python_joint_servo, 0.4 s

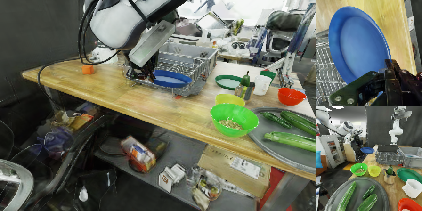R joints 54 59 -34 -64 -3 112 16, 679 315 178, 17 -48 -86, -24 83 -51, 4. Camera 193 541 407, 75 -39 -54, -45 -89 2
arm.servo_j([0.944, 1.035, -0.587, -1.121, -0.044, 1.952, 0.275])
arm.gripper.move(0.004)

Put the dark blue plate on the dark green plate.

arm.servo_j([0.908, 0.824, -0.685, -1.498, -0.134, 2.145, 0.149])
arm.gripper.move(0.000)
